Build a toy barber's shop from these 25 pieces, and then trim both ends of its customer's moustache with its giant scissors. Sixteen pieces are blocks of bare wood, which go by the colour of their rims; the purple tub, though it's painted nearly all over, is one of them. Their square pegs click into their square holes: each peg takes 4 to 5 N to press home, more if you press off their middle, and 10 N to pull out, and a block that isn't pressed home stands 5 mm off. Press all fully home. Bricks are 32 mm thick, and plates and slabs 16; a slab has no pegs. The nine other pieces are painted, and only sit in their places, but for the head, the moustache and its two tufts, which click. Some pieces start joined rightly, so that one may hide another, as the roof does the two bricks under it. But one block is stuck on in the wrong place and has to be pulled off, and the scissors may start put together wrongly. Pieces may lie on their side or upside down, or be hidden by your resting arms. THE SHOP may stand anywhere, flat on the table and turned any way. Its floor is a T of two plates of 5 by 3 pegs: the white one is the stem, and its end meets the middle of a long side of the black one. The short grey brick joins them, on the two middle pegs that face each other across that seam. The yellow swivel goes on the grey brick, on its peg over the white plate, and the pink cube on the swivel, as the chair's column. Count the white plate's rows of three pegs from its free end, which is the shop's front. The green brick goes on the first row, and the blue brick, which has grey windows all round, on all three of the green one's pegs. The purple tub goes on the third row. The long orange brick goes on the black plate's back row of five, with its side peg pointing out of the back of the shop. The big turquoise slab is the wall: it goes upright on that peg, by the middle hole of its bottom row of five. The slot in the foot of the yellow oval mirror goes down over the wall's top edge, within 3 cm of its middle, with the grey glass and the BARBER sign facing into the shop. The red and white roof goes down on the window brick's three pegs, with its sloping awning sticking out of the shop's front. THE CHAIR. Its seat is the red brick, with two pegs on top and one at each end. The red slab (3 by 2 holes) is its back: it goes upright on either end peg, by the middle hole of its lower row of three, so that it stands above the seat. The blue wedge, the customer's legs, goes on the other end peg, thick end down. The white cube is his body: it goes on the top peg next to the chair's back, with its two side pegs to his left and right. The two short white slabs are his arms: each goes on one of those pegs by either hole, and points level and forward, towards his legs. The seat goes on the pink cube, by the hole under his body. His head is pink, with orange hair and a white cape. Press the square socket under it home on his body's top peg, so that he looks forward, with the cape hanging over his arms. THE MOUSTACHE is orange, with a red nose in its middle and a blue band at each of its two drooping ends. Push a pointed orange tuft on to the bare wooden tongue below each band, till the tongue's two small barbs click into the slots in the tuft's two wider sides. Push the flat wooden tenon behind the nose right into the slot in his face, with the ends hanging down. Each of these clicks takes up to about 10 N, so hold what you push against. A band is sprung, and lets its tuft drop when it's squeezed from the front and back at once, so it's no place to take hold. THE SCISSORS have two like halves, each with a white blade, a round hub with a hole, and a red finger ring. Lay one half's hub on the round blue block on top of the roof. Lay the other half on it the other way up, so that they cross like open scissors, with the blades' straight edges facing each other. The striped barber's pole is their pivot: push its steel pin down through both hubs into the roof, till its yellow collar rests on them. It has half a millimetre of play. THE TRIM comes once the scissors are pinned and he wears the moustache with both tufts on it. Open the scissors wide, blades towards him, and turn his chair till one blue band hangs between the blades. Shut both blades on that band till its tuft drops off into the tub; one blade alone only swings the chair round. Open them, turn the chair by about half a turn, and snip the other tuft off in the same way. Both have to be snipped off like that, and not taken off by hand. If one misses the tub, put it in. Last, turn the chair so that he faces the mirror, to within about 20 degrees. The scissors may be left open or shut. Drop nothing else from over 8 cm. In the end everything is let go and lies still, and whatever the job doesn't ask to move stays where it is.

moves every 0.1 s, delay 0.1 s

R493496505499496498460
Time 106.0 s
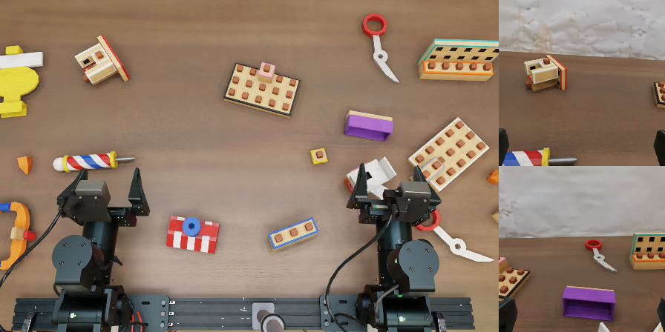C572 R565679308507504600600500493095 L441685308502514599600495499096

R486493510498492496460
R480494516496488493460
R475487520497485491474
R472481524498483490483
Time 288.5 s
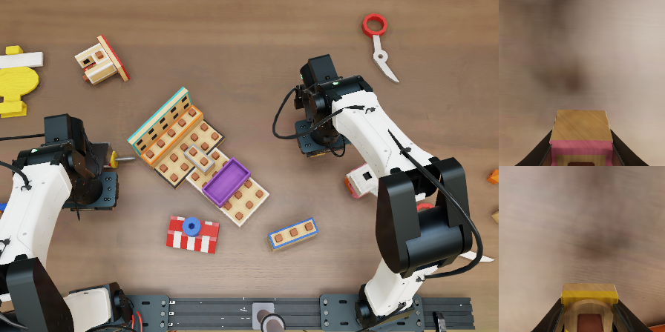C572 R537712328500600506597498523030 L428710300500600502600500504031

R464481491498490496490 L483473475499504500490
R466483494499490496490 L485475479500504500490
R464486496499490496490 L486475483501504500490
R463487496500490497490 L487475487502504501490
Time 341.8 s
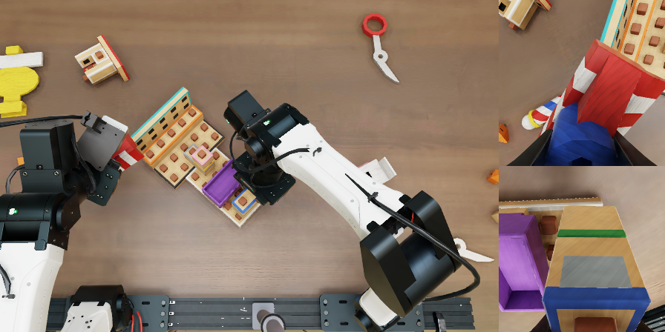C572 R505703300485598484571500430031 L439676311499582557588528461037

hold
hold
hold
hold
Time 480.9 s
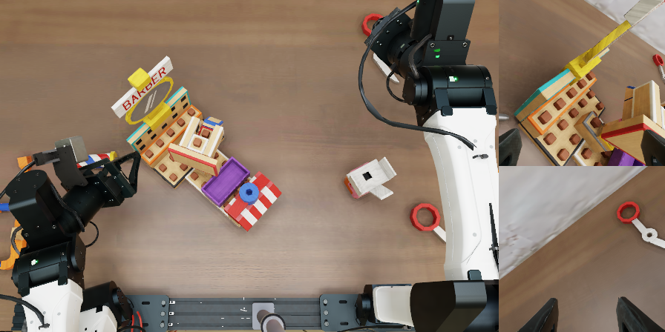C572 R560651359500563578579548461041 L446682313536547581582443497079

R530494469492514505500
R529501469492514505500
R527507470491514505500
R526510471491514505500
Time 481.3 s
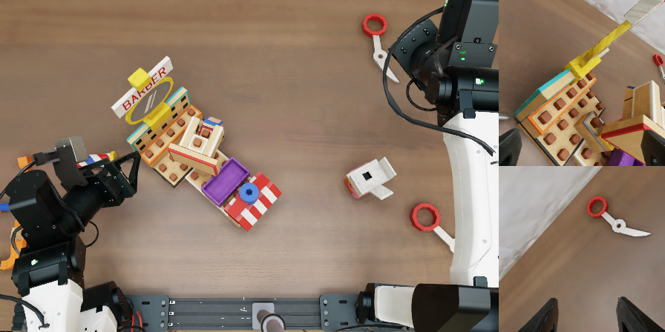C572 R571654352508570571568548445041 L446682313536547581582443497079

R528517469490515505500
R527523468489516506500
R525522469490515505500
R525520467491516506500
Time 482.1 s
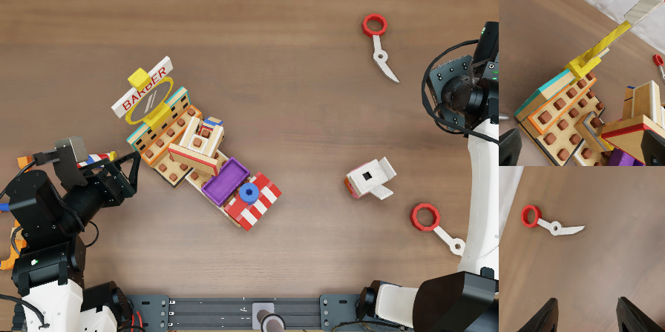C572 R588669340517583553540544420041 L446682313536547581582443497079

R517513467492514505500
R518513465492516505500
R518515463492517506500
R514514465492515505500
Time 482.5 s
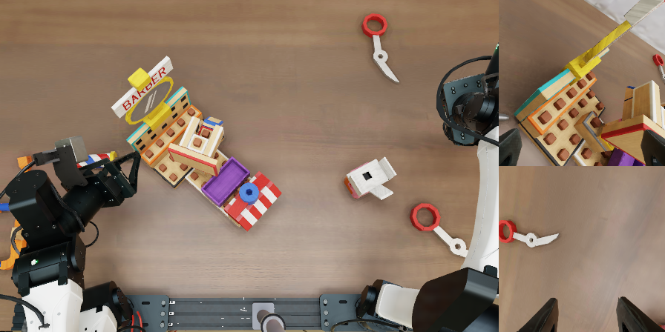C572 R595675333519587546525541412041 L446682313536547581582443497079

R514514463491516505500
R513514461491517506500
R511511464492514505500
R511513460492516505500
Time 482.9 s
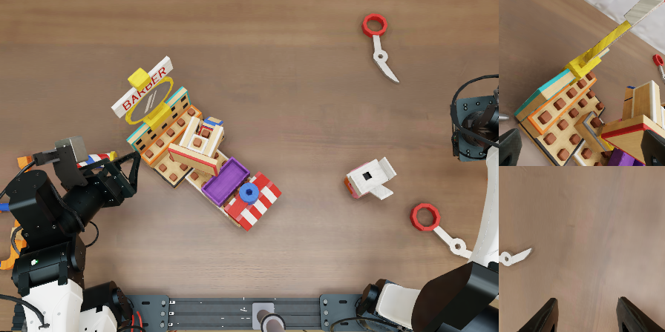C572 R600681326520591538510536407041 L446682313536547581582443497079

R509514458491517506500
R506510463492514505500
R506511461492516506500
R505513458491517506500
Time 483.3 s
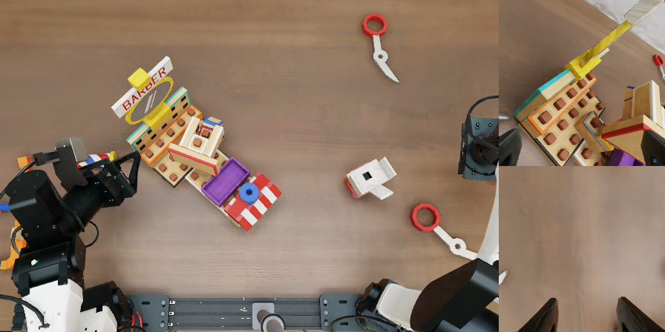C572 R605687317519594528490530405041 L446682313536547581582443497079

R502510462492514505500
R502512461491516506500
R501514460492518507500
R501519454490521509500
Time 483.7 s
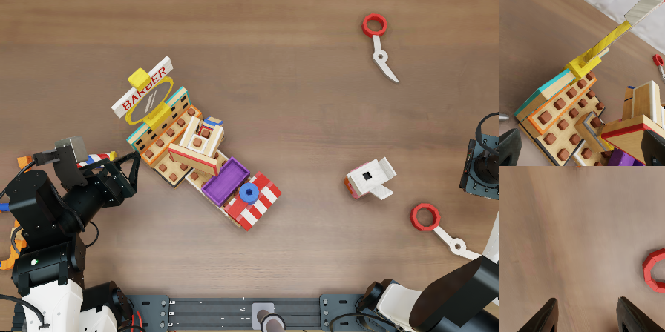C572 R608693308517596520474524406041 L446682313536547581582443497079

R500521451490523510500
R496518453490522510500
R493519454490522511500
R490517456491521511500
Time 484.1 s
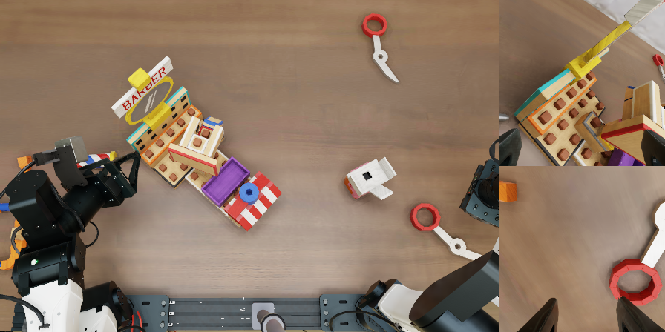C572 R611701296512599510451515414041 L446682313536547581582443497079

R489515461492519510500
R488509470493513509500
R487506476494510507500
R487506478494508507500
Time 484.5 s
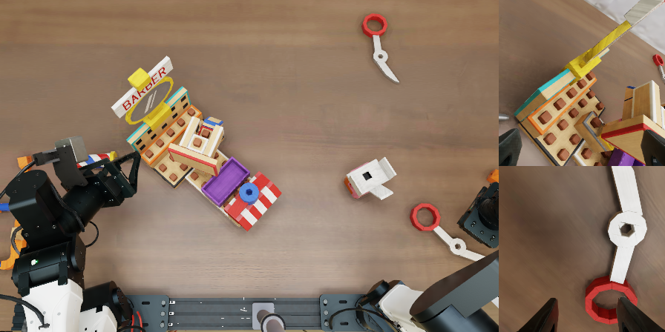C572 R611706287506600504435507424041 L446682313536547581582443497079

R486507477494508507500
R488504481495506506500
R489504485495504505500
R490505489496502504500
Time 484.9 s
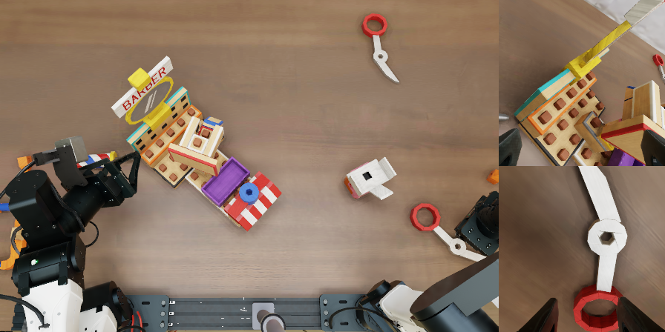C572 R610709284503600502430503429041 L446682313536547581582443497079

R490507490496501504500
R490508490496501504500
R491508490496501504500
R491505491496501503500
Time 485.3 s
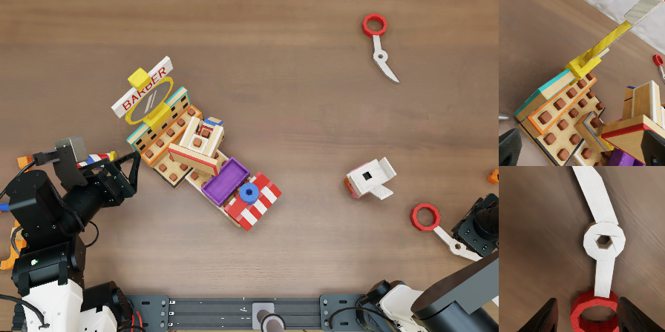C572 R609711283503600502429503429041 L446682313536547581582443497079

R492502491496501503500
R492500491496501503500
R491499491496500503500
R491499490496500504500
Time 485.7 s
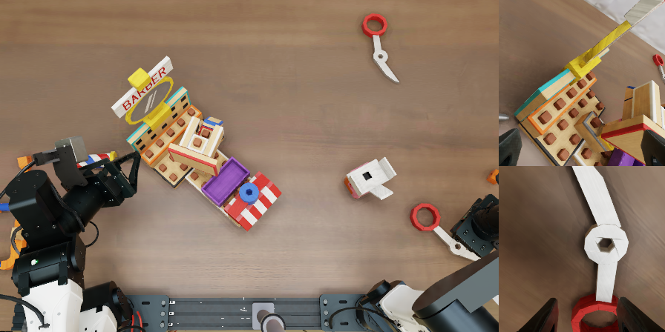C572 R610712283503600502429504430041 L446682313536547581582443497079

R490499490495500504500
R490499490495500504500
R490499490495500504500
R490499490495500504500
R490499490496500504500
R491499490496500504500
R492499491496500503500
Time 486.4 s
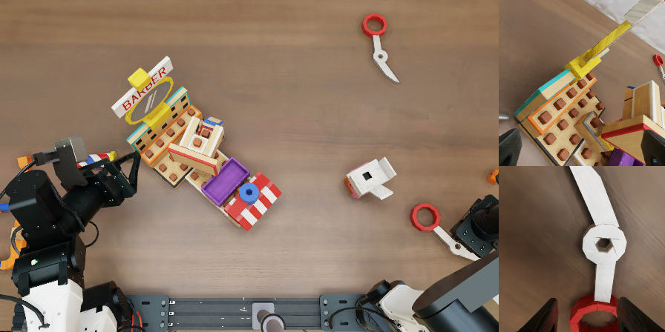C572 R610712283503600502429503430041 L446682313536547581582443497079

R492499492496500503500
R493499492497500503500
R493499492497500503500
R494499493497500502500
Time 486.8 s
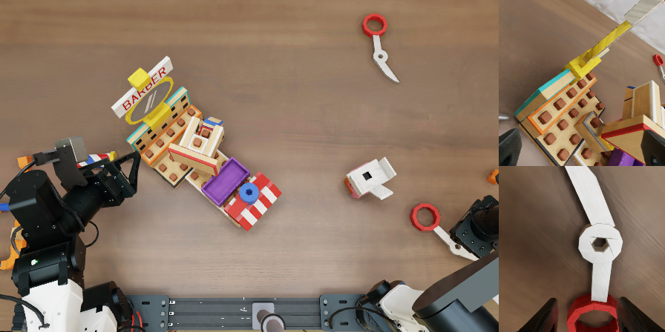C572 R609712283502600501429502430041 L446682313536547581582443497079

R494499493497500502500
R494499493497500502500
R494499493497500502500
R494499493497500502500
R494499493497500502500
R496499495
R498499496
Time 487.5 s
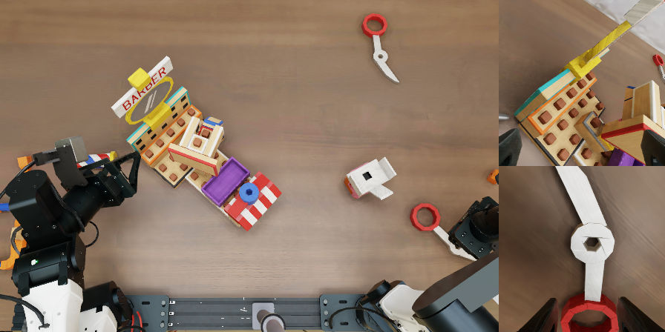C572 R608713282500600499429500430041 L446682313536547581582443497079

R499499498
R500499498
R500499498
hold
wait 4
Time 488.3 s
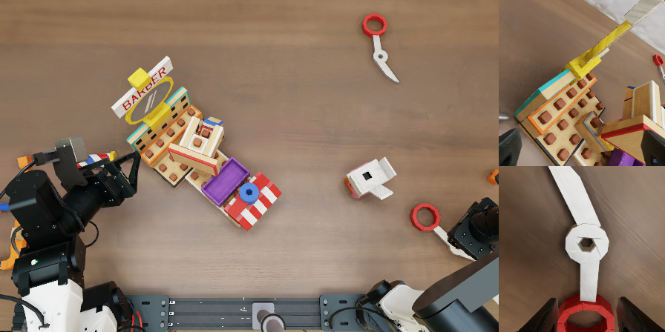C572 R607713281499600498429498430041 L446682313536547581582443497079

hold
R500508501501500500509
R500515501501499500509
R500516502502499500505
R503516505
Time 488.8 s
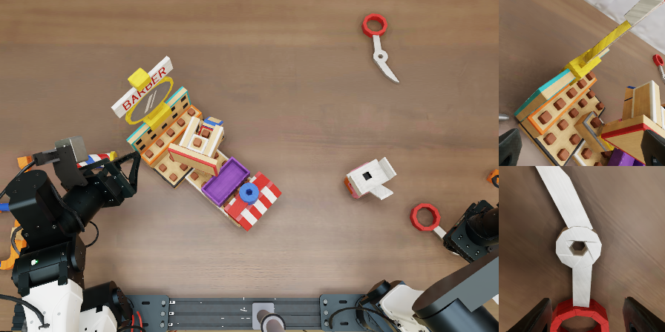C572 R606715280498600497429497430049 L446682313536547581582443497079

R505515507
R504516507
R503514507
R503512507
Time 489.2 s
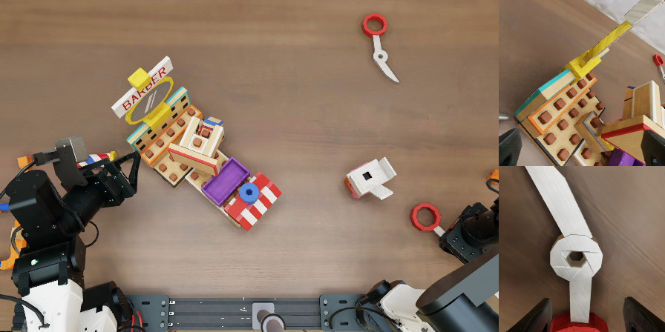C572 R606719280499600497429497430049 L446682313536547581582443497079

R503511507
R503512507
R502512506
R502510506
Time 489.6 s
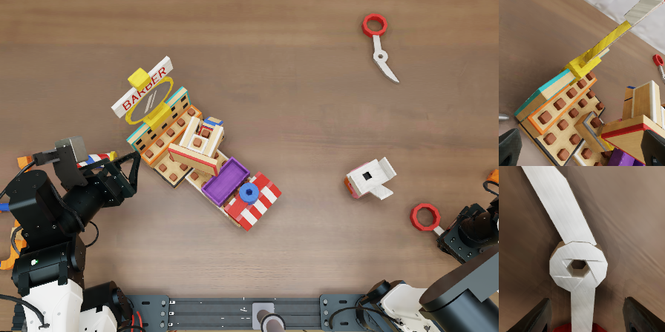C572 R606721280499600498429498430049 L446682313536547581582443497079

R502507506
R502505506
R502504505
R501504505
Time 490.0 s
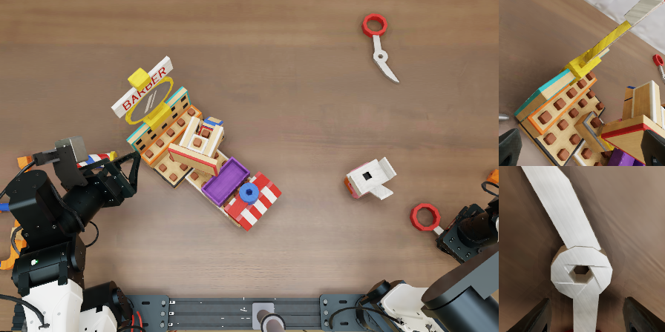C572 R607722280500600498429499430049 L446682313536547581582443497079

R500503504
R500502504
R500502503
R500502503
R500502503
R499502504
R499502504
R499502503
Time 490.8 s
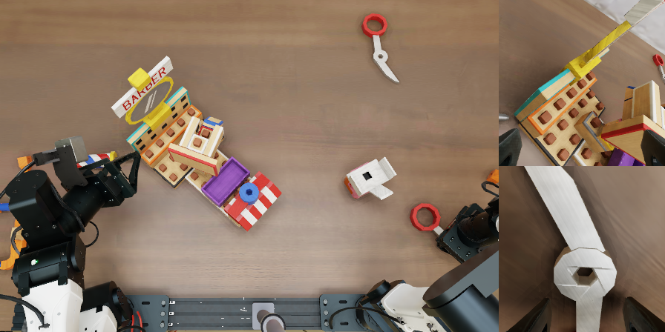C572 R607723281500600499429499430049 L446682313536547581582443497079

R500502502
R499502502
R499502502
R499502502
R499502502501499500460
R499502502501499500460
R500501502500499500469
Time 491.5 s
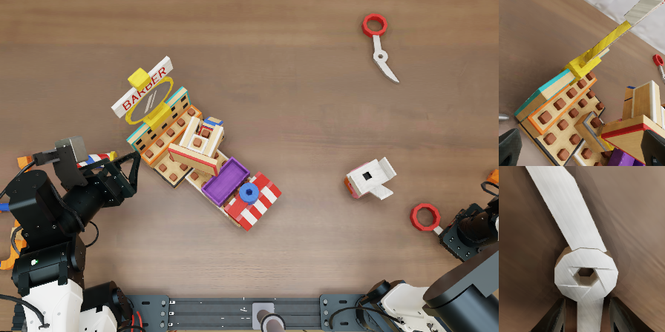C572 R607723281500600499429499430031 L446682313536547581582443497079

R500501502500500500485
R500501502500500500485
R500501502500499500485
R500501502
R500501502
R500501502
R500501502
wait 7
R500482500
R500464499
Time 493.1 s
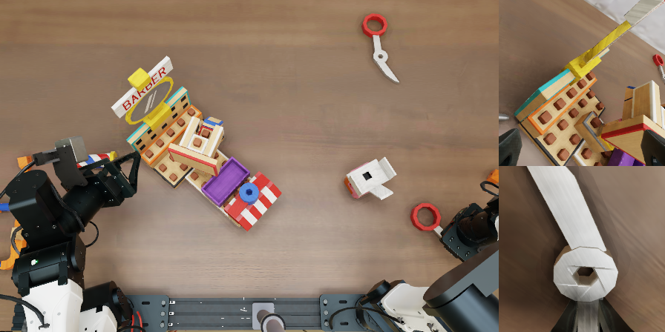C572 R607723281500600499429499430015 L446682313536547581582443497079

R494445500502497499490
R488433502505493496490
R477428499506490494490
R469429496506488495490
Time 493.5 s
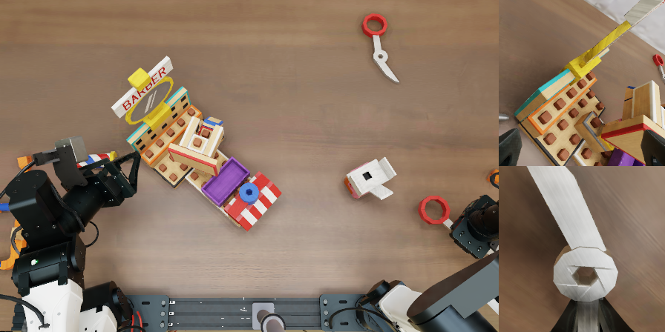C572 R607709283504600503432505427015 L446682313536547581582443497079

R466430493506487495490
R466431492507487494490
R461436491507486494490
R457440491507485495490
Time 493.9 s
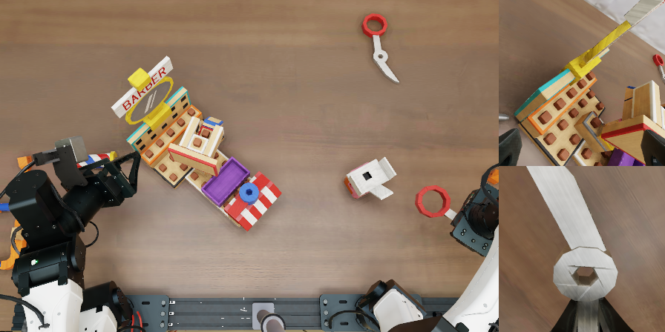C572 R599691284511599511442515420015 L446682313536547581582443497079

R454455492505483497490
R453467492503482499490
R466481492502487500490
R470491491499488500490
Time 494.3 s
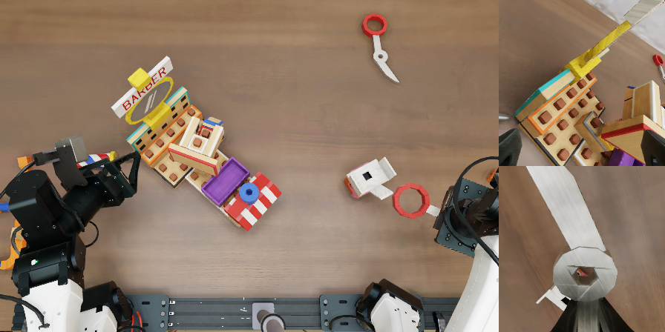C572 R585676285512597519462523410015 L446682313536547581582443497079

R470497490498487498490
R463492496501482497490
R462487499504481497490
R478488498505490498490
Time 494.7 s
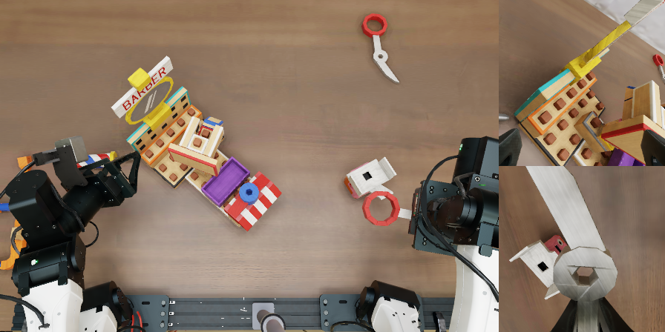C572 R571675284506598519486520403015 L446682313536547581582443497079

R480488505506492499490
R478487513508491499490
R477487515509490499490
R474486515509489500490
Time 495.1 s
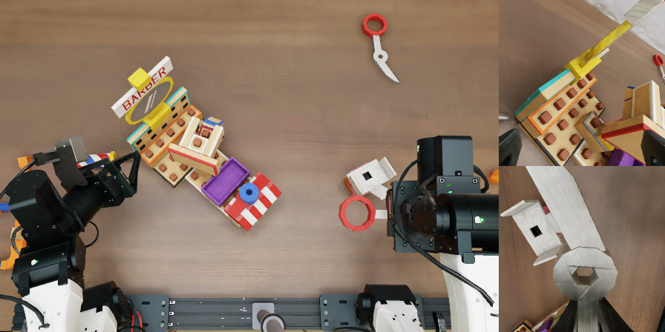C572 R563674285503598520501520402015 L446682313536547581582443497079

R470486513509488500490
R476486510508491500490
R473486510508490501490
R471486510508489502490
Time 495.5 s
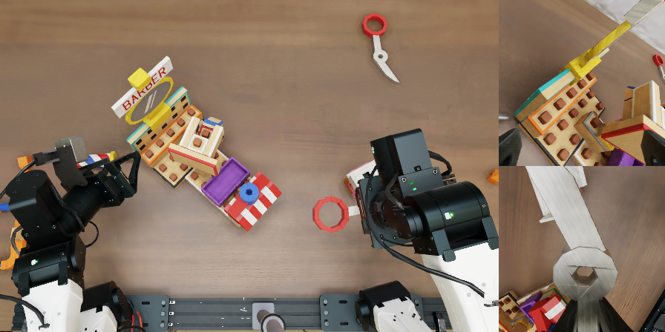C572 R551674288498597522521522405015 L446682313536547581582443497079

R475486509508490502490
R472486510508489503490
R468485509507487504490
R470485508507488504490
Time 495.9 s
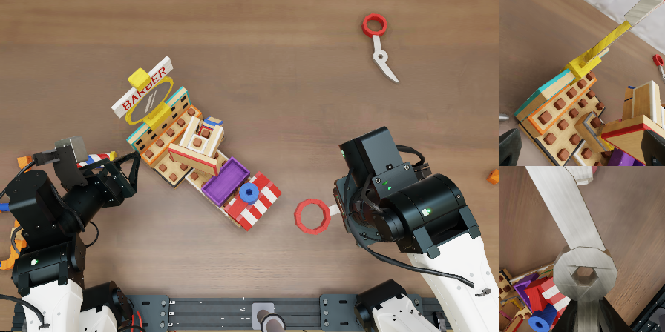C572 R542673289494597522535523409015 L446682313536547581582443497079

R466485509506487505490
R464485508506485505490
R467485507506486505490
R465487507505484505490
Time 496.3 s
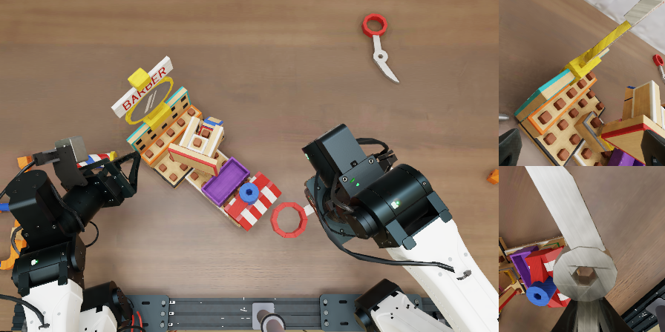C572 R530672290489597521550524417015 L446682313536547581582443497079

R463487506504482505490
R469487506504486505490
R470491504501485502490
R471493502499483498490
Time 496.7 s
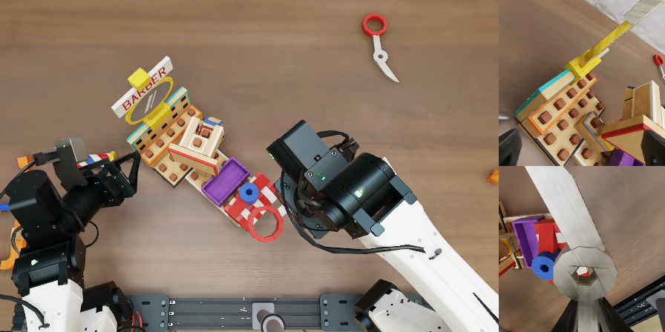C572 R520672290485597517563523426015 L446682313536547581582443497079

R466496503497481495490
R466500503495481493490
R471502503495483492490
R476502503496485492490
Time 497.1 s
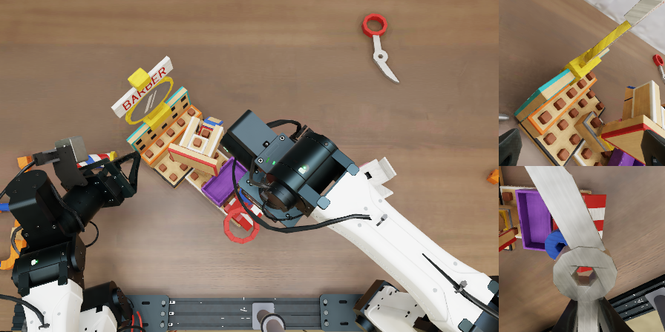C572 R508675292490599509577514438015 L446682313536547581582443497079

R487499501498489494490
R495501501499493496490
R500502501500496497490
R500503502501498497490
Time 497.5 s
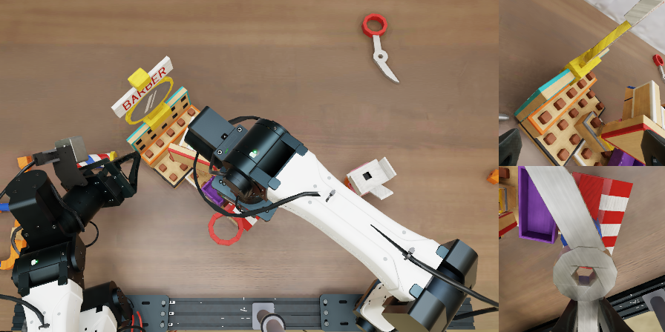C572 R501678293496600503585506447015 L446682313536547581582443497079

R499504502501498497490
R500501503502499498490
R501500504503500499490
R501500504503500499490
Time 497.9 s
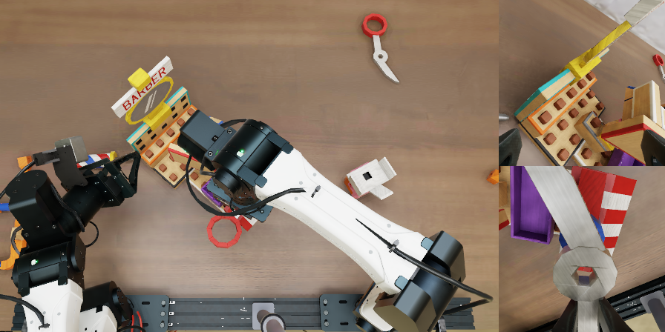C572 R500681292499600501586502449015 L446682313536547581582443497079

R502503504503500499490
R502505504503501498490
R503506504503501498490
R502503504503501499490
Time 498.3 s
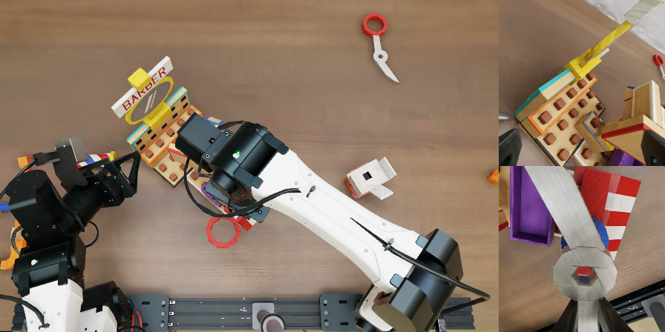C572 R500683292500600502586501449015 L446682313536547581582443497079

R503500504503502500490
R503497504503502500490
R504496504502502500490
R504496503
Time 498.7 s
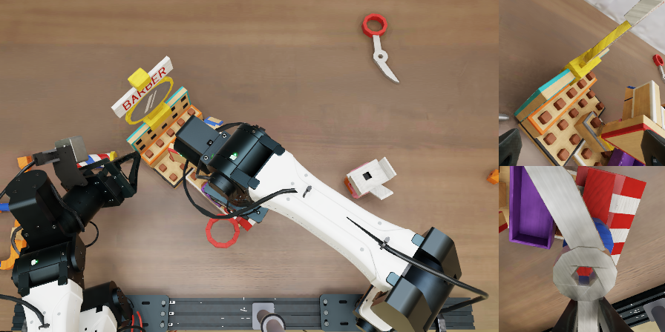C572 R499685293500600503587501450015 L446682313536547581582443497079

R504496503
R504496503
R504496503
R504496503
R504496503
R504496502
R503496501
R502496500
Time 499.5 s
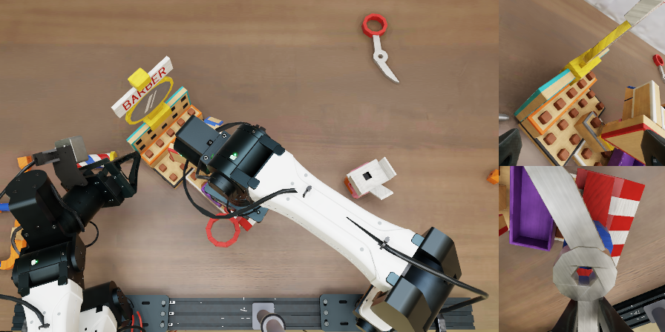C572 R499685293501600503586501449015 L446682313536547581582443497079

R502496500
R502496500
R502496500
R502496500
R502496500
R502496500
R502496500
R502496500
R502497499
R501498499
hold
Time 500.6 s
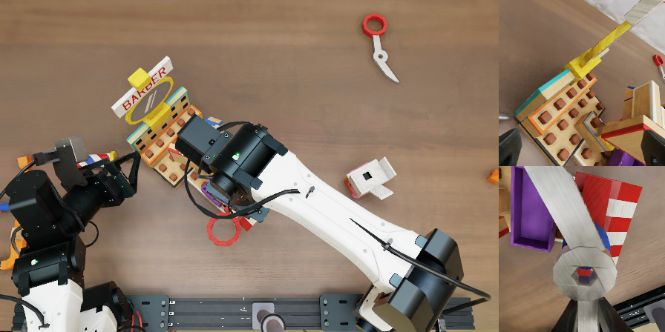C572 R500684293500600504586502449015 L446682313536547581582443497079

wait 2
R500503500
R500505500
R500508500500500498490
R499510500
R498510501
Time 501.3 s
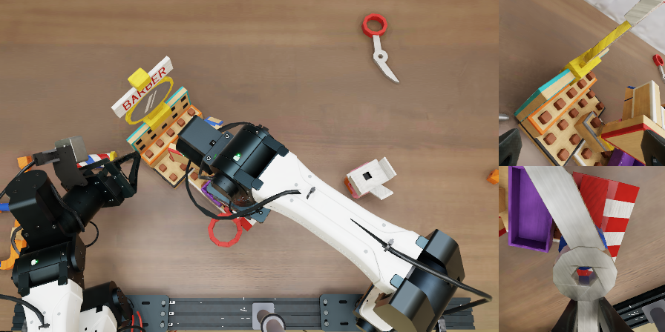C572 R500684293501600504586501449015 L446682313536547581582443497079

R498512501500501499490
R497512502
R496512502501501499490
R496510502
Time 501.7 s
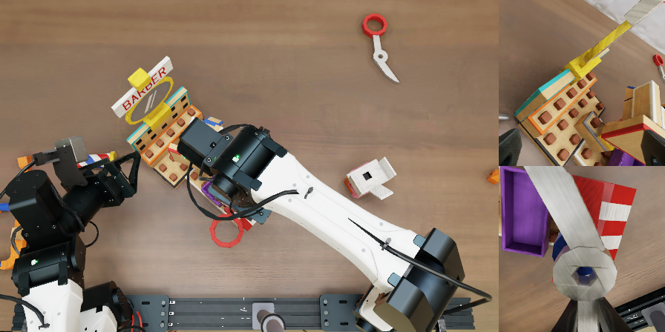C572 R501686293502600504585500448015 L446682313536547581582443497079

R496508502
R496507502
R496507501
R496507501
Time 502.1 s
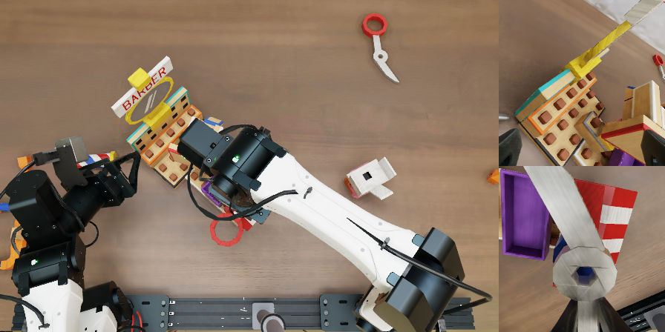C572 R501687293503600505585500447015 L446682313536547581582443497079

R496507501
R497507500
R497507500
R497507500
R496506501
R496506501
R497506500
R497506500
R497506500
R497505500
R497505500
R497505500
R497505500
R497505500
R497505500
R498505500
R499504500
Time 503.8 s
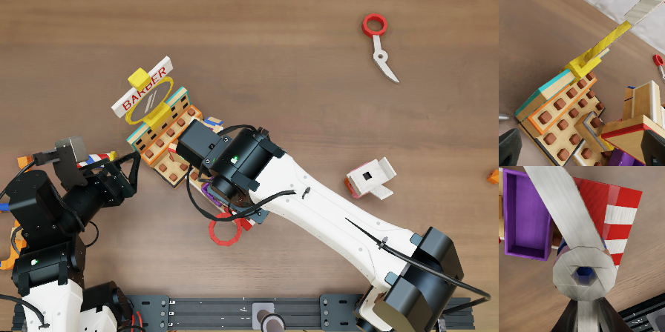C572 R500688294502600505585501447015 L446682313536547581582443497079

R500502500
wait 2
R500503499
R500505499
R499507498499500499490
